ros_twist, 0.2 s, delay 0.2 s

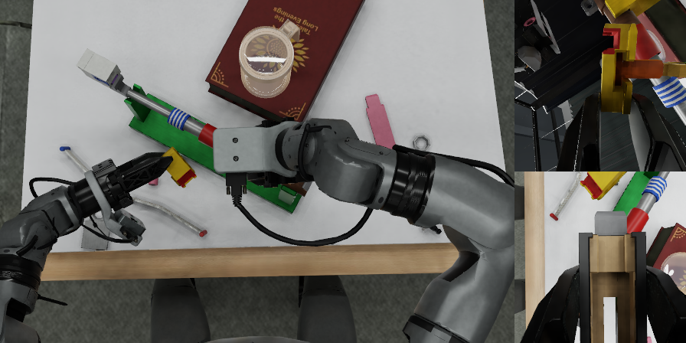R 279 -10 222, 11 46 -88, 99 1 13, 40. L 295 112 159, 44 -89 -13, 43 34 -84, 18. Camera 125 -11 952, 18 -1 -98, -4 -100 0

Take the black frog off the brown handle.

right_twist: {linear: {x: -0.024, y: 0.015, z: -0.002}, angular: {x: -0.17, y: -0.16, z: 0.67}}
right_gripper: {position: 0.000}
left_twist: {linear: {x: 0.000, y: 0.002, z: 0.000}, angular: {x: 0.00, y: 0.00, z: 0.00}}
left_gripper: {position: 0.000}
